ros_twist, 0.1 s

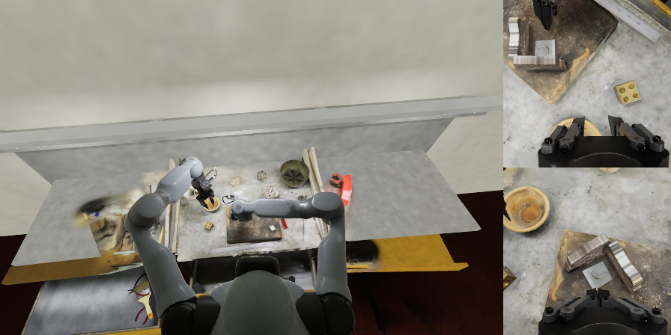R 517 75 78, 33 8 -94, 24 -97 0, 3. L 574 234 107, -15 -14 -98, -69 73 0, 34. Camera -89 4 1258, 63 0 -78, -3 -100 -2

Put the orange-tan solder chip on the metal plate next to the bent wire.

right_twist: {linear: {x: 0.018, y: -0.002, z: -0.079}, angular: {x: 0.00, y: 0.00, z: 0.00}}
right_gripper: {position: 0.001}
left_twist: {linear: {x: 0.000, y: 0.000, z: 0.000}, angular: {x: 0.00, y: 0.00, z: 0.00}}
left_gripper: {position: 0.034}
